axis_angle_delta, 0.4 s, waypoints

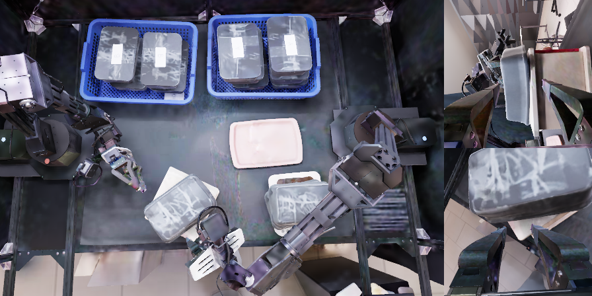R -269 53 147, 40 58 -71, 49 -79 -37, 31. L -142 200 127, -87 -49 0, 1 -2 -100, 59. Camera -208 -14 952, 20 -1 -98, -3 -100 1

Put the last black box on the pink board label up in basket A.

right position: 0.1 0.0 -0.1; rotation: -0.59 0.07 -0.81 0.2; gripper: 3.0
left position: -0.8 -1.7 0.8; rotation: 0.14 0.13 0.98 3.3; gripper: 6.0
